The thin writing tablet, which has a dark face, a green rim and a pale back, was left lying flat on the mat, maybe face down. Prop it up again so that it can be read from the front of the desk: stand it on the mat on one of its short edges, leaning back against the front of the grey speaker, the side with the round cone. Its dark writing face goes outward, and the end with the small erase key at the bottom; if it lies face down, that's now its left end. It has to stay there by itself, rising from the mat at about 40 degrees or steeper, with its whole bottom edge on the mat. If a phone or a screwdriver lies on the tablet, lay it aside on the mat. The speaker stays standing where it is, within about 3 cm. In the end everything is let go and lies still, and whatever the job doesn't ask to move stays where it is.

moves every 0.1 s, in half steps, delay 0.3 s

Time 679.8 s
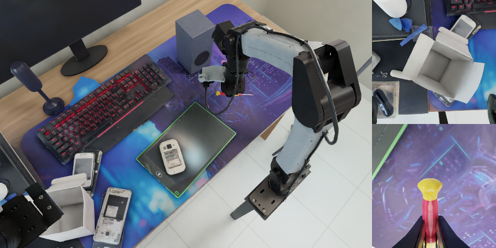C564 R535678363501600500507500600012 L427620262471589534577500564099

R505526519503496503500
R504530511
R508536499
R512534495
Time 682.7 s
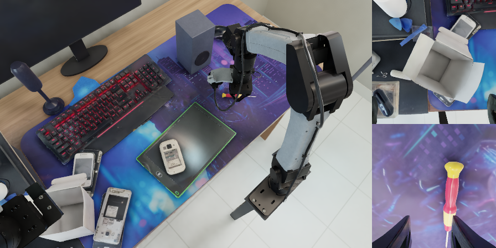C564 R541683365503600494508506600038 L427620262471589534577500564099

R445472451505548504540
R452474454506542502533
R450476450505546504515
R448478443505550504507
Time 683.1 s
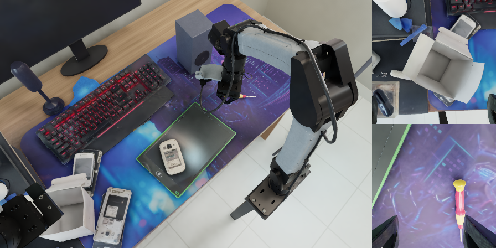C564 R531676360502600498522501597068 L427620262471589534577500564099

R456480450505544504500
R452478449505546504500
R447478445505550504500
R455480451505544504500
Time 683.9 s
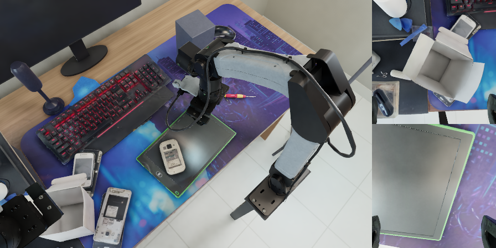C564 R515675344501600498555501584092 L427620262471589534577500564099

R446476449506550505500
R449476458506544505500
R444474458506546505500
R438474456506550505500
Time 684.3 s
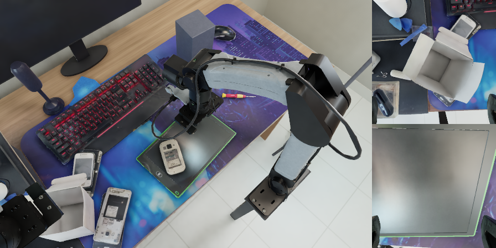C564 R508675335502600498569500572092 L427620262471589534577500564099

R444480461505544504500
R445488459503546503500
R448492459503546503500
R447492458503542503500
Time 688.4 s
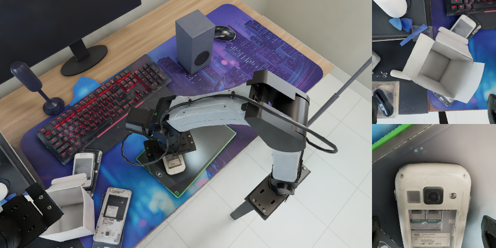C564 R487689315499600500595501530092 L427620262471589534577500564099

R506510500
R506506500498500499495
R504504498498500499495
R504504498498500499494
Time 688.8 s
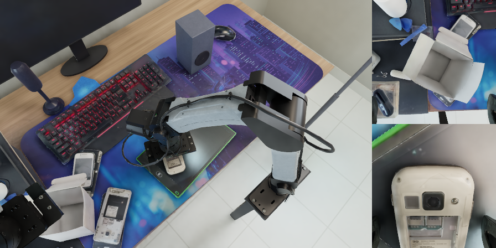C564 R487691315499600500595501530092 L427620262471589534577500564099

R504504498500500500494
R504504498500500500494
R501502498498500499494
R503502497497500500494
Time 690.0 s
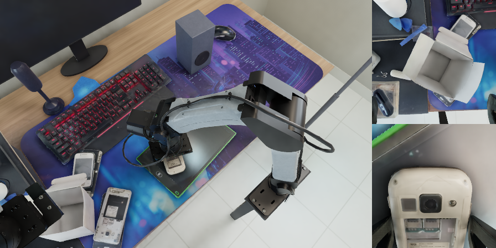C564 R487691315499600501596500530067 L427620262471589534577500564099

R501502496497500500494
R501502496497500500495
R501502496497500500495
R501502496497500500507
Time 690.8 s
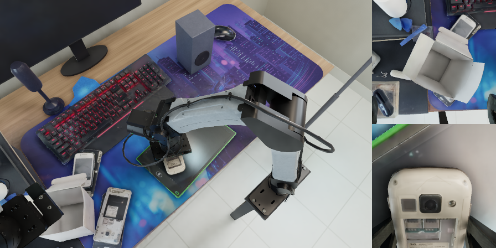C564 R487691315499600501596500530063 L427620262471589534577500564099

R503502497
R503502497
R503502497
R504478498 L510500513499508502500
R504452498 L517500527496516502500
R518432513 L526502540495524503500
R521414531502500507500 L528502547493530505500
R515402544504498517500 L527500546492530506500
R525418557506498518500 L525498545494530508500
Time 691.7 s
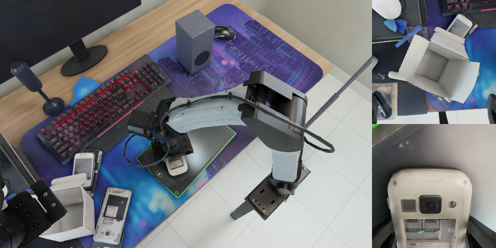C564 R490691314504600499595496530063 L429620264473590535579500561099

R534438562506496515500 L522496545492530509500
R552458562504494511500 L522492545494530510500
R545472540503492505500 L513488532497522510500
R546474539503490505500 L512490529498522509500
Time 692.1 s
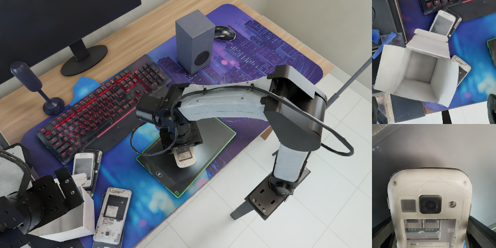C564 R496682320503600498596498527063 L434622272479591535588502547099

R551472542505490507500 L516490534498524509500
R566472555505492507500 L521494544497530510500
R543472542505492507500 L513492534498522509500
R543474542505490507500 L511492533498524509500
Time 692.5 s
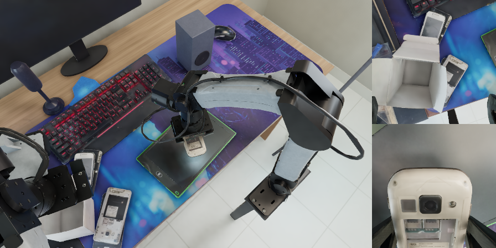C564 R505681327502600498596498527063 L437623277481592534593506535099

R551476545506490505500 L513492537499526510500
R567474557506492505500 L521496544498530509500
R546474541506492505500 L513494534499524507500
R546474541506490505500 L510494535501524508500
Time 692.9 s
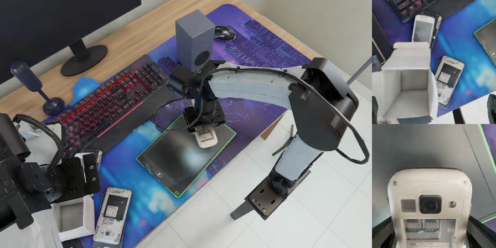C564 R513681333502600497596499527063 L441625282484593533597508523099

R554476545507490504500 L513494537501526508500
R569476555507492504500 L520498545499532510500
R549476538507490504500 L512494536501524508500
R549476538507488504500 L510496535501524508500
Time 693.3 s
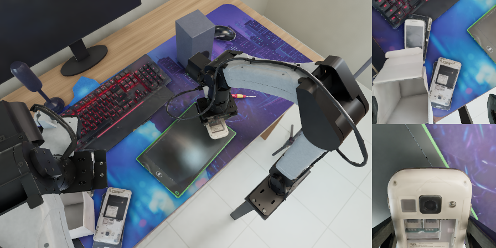C564 R522680341501600497597500526063 L444627286487594532599510510099

R555476544506488502500 L510496537502526510500
R569476555506492502500 L517502545501532508500
R548476543509490502500 L510500535501524508500
R544474547509488502500 L510500535501526508500
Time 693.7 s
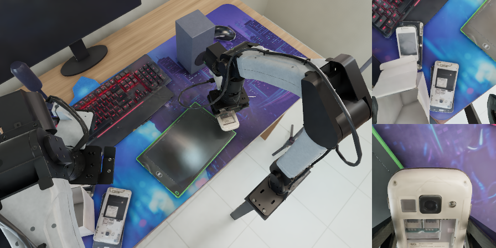C564 R531680347501600497596500526063 L447629290490595531599511498099

R551474554509490502500 L514500536502528507500
R566474568509492502500 L518506541501532508500
R544476553507492501500 L513502534502524507500
R544478553507488501500 L513504534500526506500
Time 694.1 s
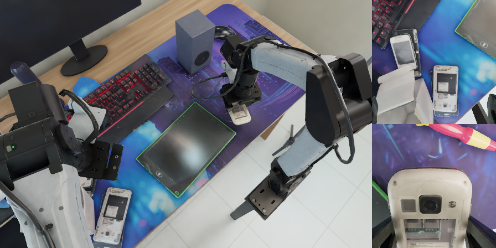C564 R541680352500600497596500527063 L449632294492595529598513485099

R552478557507490501500 L513506534500528506500
R567478569507492501500 L516512540499532507500
R547478553507492501500 L513506534500526506500
R547478553506490500500 L513506532502526504500
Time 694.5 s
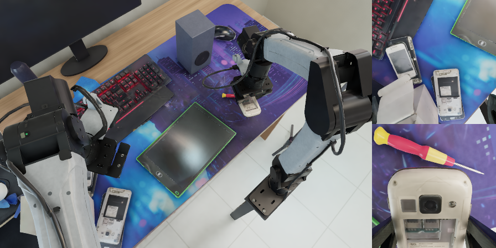C564 R549680359500600498596501527063 L451634297494596528595514472099

R555476556506490500500 L511506533503526505500
R570478569508492499500 L516510537502530507500
R551478551508492499500 L515508528502524504500
R548492548507492498500 L510502522502516501500
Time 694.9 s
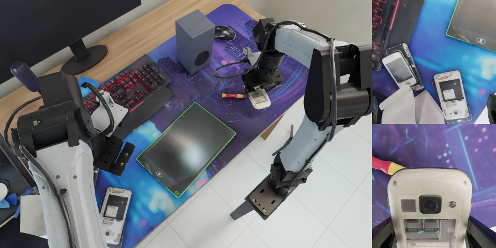C564 R558679366500600497596501527063 L453638301496597525591514460099

R550502552507492498500 L506496515504510501500
R559510555504494498500 L506494515504506501500
R548504546507494498500 L506492515504506501500
R530506536508492499500 L504492514504504501500
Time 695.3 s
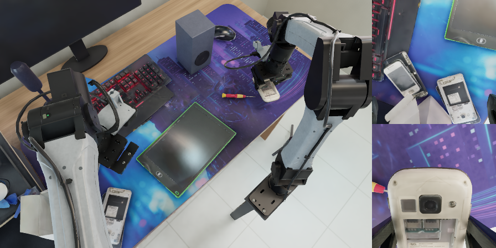C564 R566680373500600498596501527063 L454640303497597524586515452099

R517508530510494498500 L504492514
R513514524507494498500 L502494510
R512516513 L502494507
R513516503 L500498503
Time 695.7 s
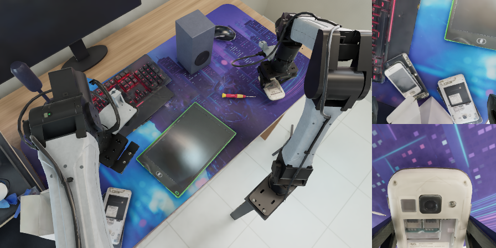C564 R572685377499600498596501528063 L455640304497597525585516450099

R514514502
R513512503
R512512505
R513512503
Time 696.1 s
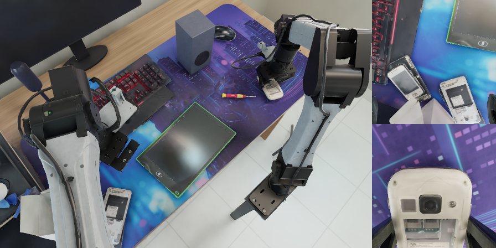C564 R572689379500600500596501529063 L455639305497596526585517450099

R512510502
R512504502
R510498503
R512494505
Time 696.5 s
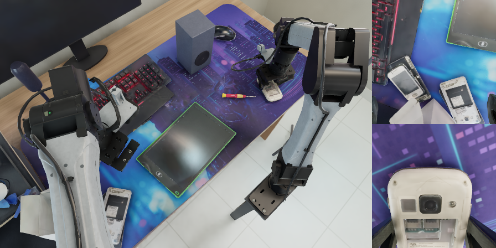C564 R573692379500600500596501530063 L455639305497596526585517450099

R512494505
R512494505
R512494505
R509494505
R506494505
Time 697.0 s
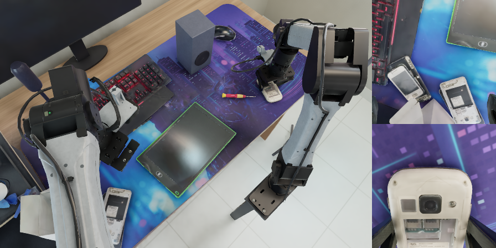C564 R573692379499600499595501530063 L455639305497596527585517450099

R503494505
R500494506
R500494506
R500494506
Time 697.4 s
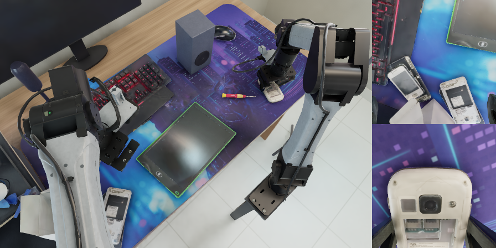C564 R574692379500600499595500530063 L455639305497596527585517450099

R500494506
R500496506
R500496503
hold
hold
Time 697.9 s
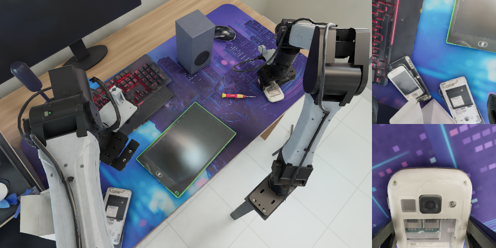C564 R574692380500600500595500531063 L455639305497596527585517450099

R500496503502502501520 L503506503498506499468
R500496503502502501520 L505512504497510500468
R498472499500504500511 L508524509496520502484
R494450495500506500500 L508536512492526504500
R483430489503520500500 L512546510489528504500
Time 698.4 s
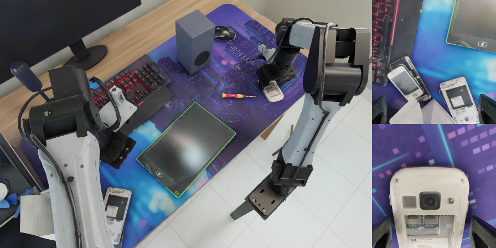C564 R574692380500600500595500530076 L455639305497596527584517449075

R473414482508532499500 L512550507487530503500
R475424487510532501500 L510538503489524501500
R466440484510538501500 L510538503490524502500
R461458475507546501500 L512542505490528502500
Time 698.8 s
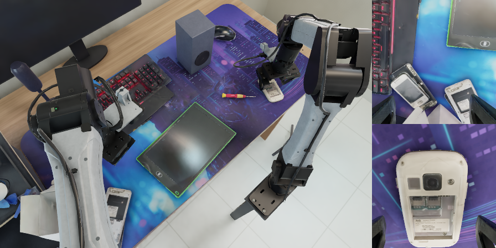C564 R574686377500600496597501526082 L456643308498597526578517440067

R453468460504554501500 L513548506489530504500
R450476448502558501500 L513552506487532503500
R451488440497562503500 L513554506487532503500
R452496439497562503500 L512554505487534503500
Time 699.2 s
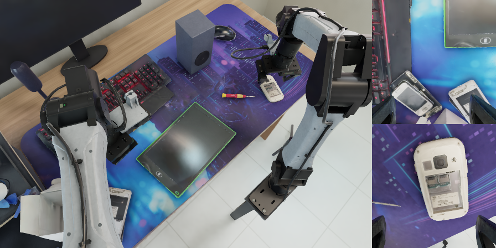C564 R570677375500600501600500509082 L457647309500597523569517430067

R452502439497562503500 L512554505487534503500
R452504439497562503500 L512554505489534504500
R452506439497564503500 L513554503489534504500
R452508439497564503500 L513554500486534504500
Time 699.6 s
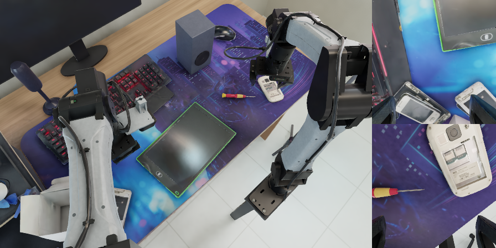C564 R562674368500600501598500482082 L459654311501598519557515419067

R452510439499564502500 L510556501486534504500
R452514442500564503500 L509558502488534505500
R452516442500566503500 L507560501488532505500
R455518441500566503500 L507560498486532507500
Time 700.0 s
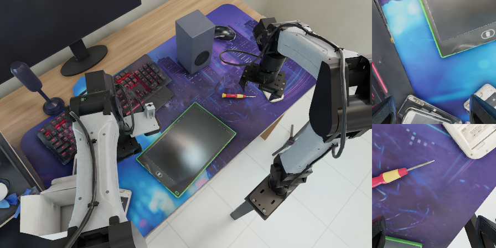C564 R555675360500600500590500457082 L460661313503599515543513411067

R456520440499566502500 L504562495486534507500
R456522440497566503500 L502564494486534507500
R458526441497566503500 L504566493486534507500
R460530442499566502500 L504566493485534508500
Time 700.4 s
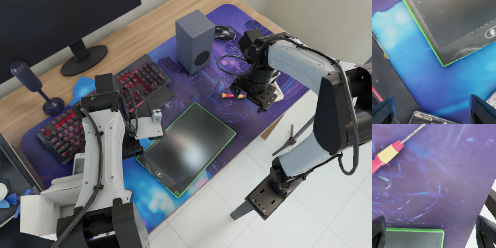C564 R547676352500600500575500434082 L462668316503599512528510405067

R475522455499550502500 L502550488486524507500
R479524459499548502500 L499548489488522505500
R481524463499544502500 L498544490491520505500
R479526459499540502500 L499548489489520507500
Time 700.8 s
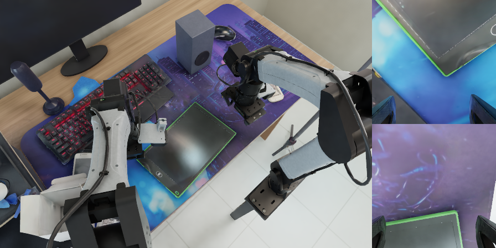C564 R540680345499600500554501416082 L463676317503600508512507401067

R489520467497532500500 L500540484488516505500
R493520474497528500500 L500536484489514504500
R495522478499524502500 L497532487492512504500
R497526476497520500500 L497534487492510504500
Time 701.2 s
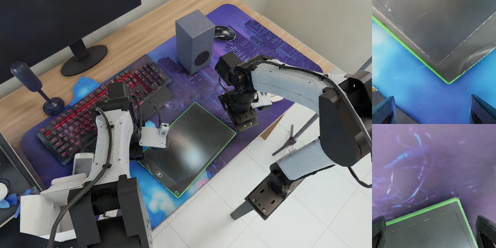C564 R536683341499600501538501407082 L463681317502600506503506400067

R499526473496518499500 L497534485489510504500
R498526475496518499500 L499534483489510504500
R498528475496516499500 L497532485491510505500
R499528473496516499500 L499530486492508504500
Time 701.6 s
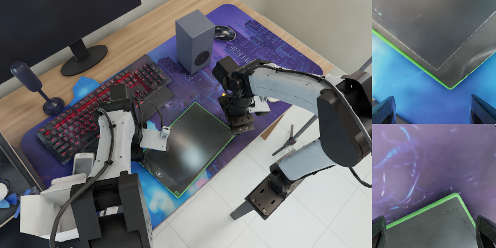C564 R535685340498600502528503404082 L463684317502600505497505400067

R502524476494512498500 L500526484492506504500
R505520475494508498500 L499522483490504502500
R505518478494504498500 L500520484492502504500
R505518478494502498500 L499518486492502504500
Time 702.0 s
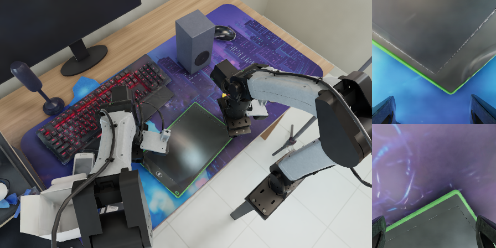C564 R534686339497600503521504402082 L463686317501600504494504400067

R504516480494502498500 L499516486492502504500
R504516480495502496500 L499516486493502502500
R504512485 L499514486493502502500
R502508491 L498510490
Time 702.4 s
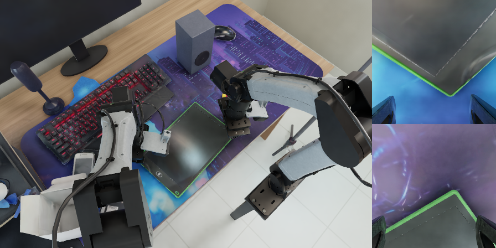C564 R534687339498600503519503402082 L463687317501600503493503400067

R503504497 L498504496
R501504498
hold
hold
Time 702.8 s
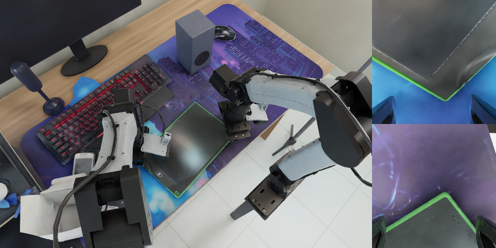C564 R534688337499600501518501402082 L463689316500600501492501400067

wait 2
R503506500 L501506498
R503512500 L501512498
R504514498 L501516496
R504514498 L500518500
